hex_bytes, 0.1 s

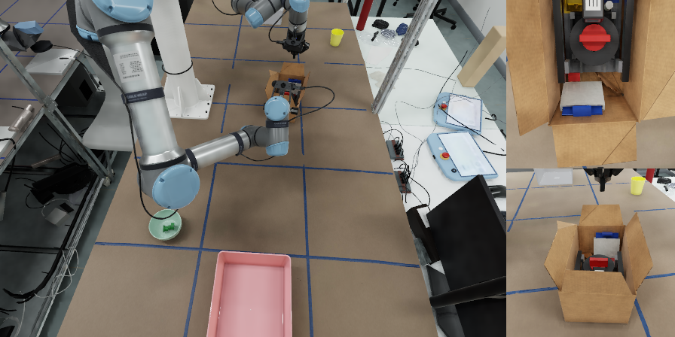R 122 806 867, 17 67 72, 97 0 -23, 45. L 201 780 1211, 7 96 27, -96 0 27, 1. Camera 1010, 0 82 57, 100 0 0

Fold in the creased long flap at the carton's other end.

8008008008008008007F177D8698918018677FEFFF
